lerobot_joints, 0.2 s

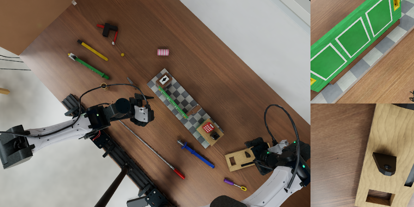R joints -11 134 121 -78 -4 8, 448 -320 91, -1 7 -100, -32 -95 -6, 92. L joints -21 54 14 8 10 26, 266 119 111, 72 -44 -54, -65 -70 -28, 89. Camera 236 56 911, 7 8 -99, 72 -69 -1
{"right_j1.pos": -11.1, "right_j2.pos": 134.0, "right_j3.pos": 121.3, "right_j4.pos": -78.1, "right_j5.pos": -3.7, "right_j6.pos": 8.2, "right_grip.pos": 99, "left_j1.pos": -21.0, "left_j2.pos": 54.4, "left_j3.pos": 14.4, "left_j4.pos": 7.5, "left_j5.pos": 9.8, "left_j6.pos": 26.5, "left_grip.pos": 95}

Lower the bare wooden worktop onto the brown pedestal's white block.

{"right_j1.pos": -15.2, "right_j2.pos": 136.0, "right_j3.pos": 120.9, "right_j4.pos": -74.9, "right_j5.pos": 0.0, "right_j6.pos": 14.2, "right_grip.pos": 100, "left_j1.pos": -21.0, "left_j2.pos": 54.4, "left_j3.pos": 14.4, "left_j4.pos": 7.5, "left_j5.pos": 9.8, "left_j6.pos": 26.5, "left_grip.pos": 97}
